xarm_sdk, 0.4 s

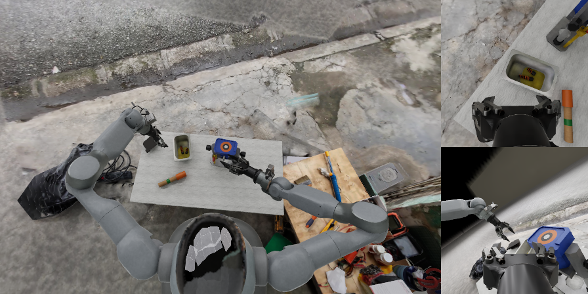R 453 -13 492, 46 87 -17, 70 -48 -54, 73. L 582 346 361, 11 -28 -95, -81 -58 8, 96. Camera 61 -6 1553, 39 2 -92, 8 -100 1
right.set_servo_cartesian([452.8, -13.0, 491.8, -107.7, -55.7, -13.4])
right.set_gripper_position(645)
left.set_servo_cartesian([581.6, 346.3, 361.1, 175.2, -17.1, -53.3])
left.set_gripper_position(846)

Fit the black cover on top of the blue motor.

right.set_servo_cartesian([463.7, -14.0, 500.8, -97.0, -56.4, -16.5])
right.set_gripper_position(703)
left.set_servo_cartesian([586.8, 403.3, 340.2, 177.6, -13.4, -46.4])
left.set_gripper_position(850)
